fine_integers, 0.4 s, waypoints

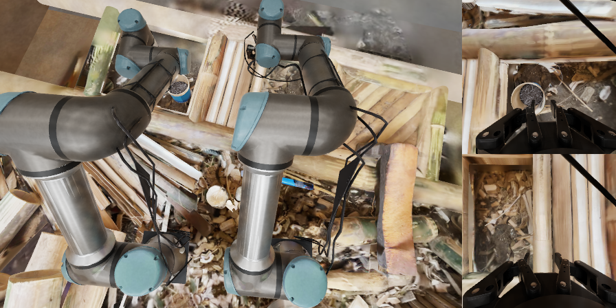R 774 -109 139, 4 -1 -100, 21 98 0, 61. L 696 299 142, -2 -4 -100, 21 98 -5, 39. Camera 162 -29 1068, 23 3 -97, 5 -100 -2
77434,-10913,13850,3298,30798,-64,6144,69570,29922,14233,-3270,-31107,711,3942

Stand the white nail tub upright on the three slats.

76541,-12963,18850,3299,30853,-30,6775,70070,29948,11233,-3259,-31122,734,3977
